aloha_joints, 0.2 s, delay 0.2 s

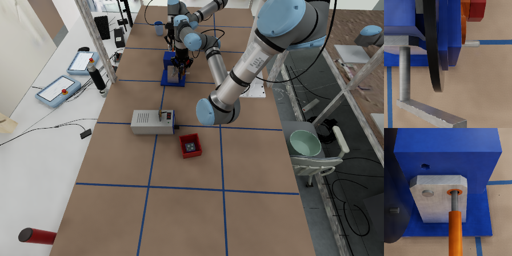R joints 50 -62 89 -54 135 -19, 545 -191 156, 2 45 -89, 100 -4 0, 14. L joints -39 -134 -107 -69 -116 31, 456 125 222, 1 0 -100, -100 4 -1, 31. Camera 377 1107 1048, 1 -55 -83, -100 -3 1
[-0.689, -2.337, -1.866, -1.203, -2.031, 0.546, 0.35, 0.876, -1.085, 1.547, -0.947, 2.351, -0.324, 0.16]

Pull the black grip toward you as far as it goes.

[-0.689, -2.337, -1.866, -1.203, -2.031, 0.546, 0.34, 0.867, -1.066, 1.539, -0.951, 2.343, -0.318, 0.00]
